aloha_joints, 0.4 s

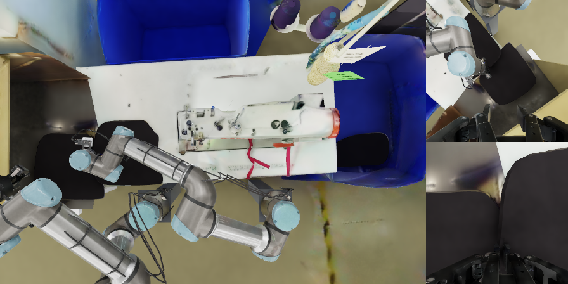R joints 154 -30 44 -116 -85 -112, 249 584 66, 1 24 -97, -5 -97 -24, 9. L joints 128 -109 81 -72 -88 -12, 190 631 517, 11 13 -99, -77 64 0, 45. Camera 293 3 1459, 2 0 -100, 0 -100 0
[2.235, -1.900, 1.416, -1.257, -1.535, -0.203, 0.52, 2.696, -0.531, 0.764, -2.031, -1.482, -1.948, 0.11]

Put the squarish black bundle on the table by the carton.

[2.235, -1.900, 1.416, -1.257, -1.535, -0.203, 0.51, 2.697, -0.529, 0.763, -2.031, -1.484, -1.947, 0.41]
